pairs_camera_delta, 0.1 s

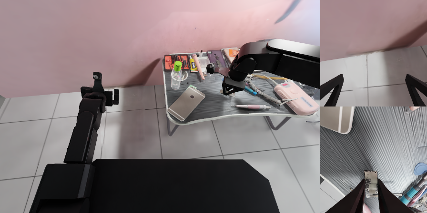R 267 -63 572, 1 51 86, 39 -79 47, 20. L -254 -71 647, -11 -43 90, 99 6 15, 100. Base. Camera 503, -1 -50 -87

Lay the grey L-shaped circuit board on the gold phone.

R: position x=+3 y=-7 z=-4 rotation rx=+0.9 ry=+0.1 rz=+0.0 grip=-6 | L: position x=+0 y=+0 z=+0 grip=-1 | base forward=+0 left=+0 turn_left=+0.0
